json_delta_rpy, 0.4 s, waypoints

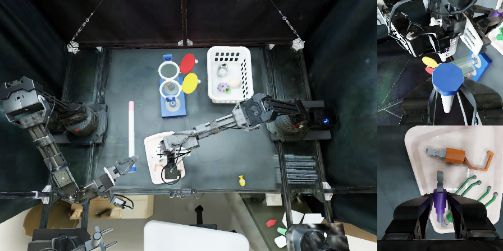R -154 61 38, -3 2 -100, -2 100 2, 19. L -199 175 238, 53 -79 -30, 1 36 -93, 14. Camera -320 -10 1021, 29 0 -96, -1 -100 0

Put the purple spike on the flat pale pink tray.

{"right": {"position": {"x": -5.9, "y": -3.2, "z": -11.4}, "rotation": {"roll": -0.5, "pitch": 0.5, "yaw": 1.5}, "grip": 0.00}, "left": {"position": {"x": 2.1, "y": 0.2, "z": 1.9}, "rotation": {"roll": -0.1, "pitch": -0.5, "yaw": 0.4}, "grip": 0.00}}
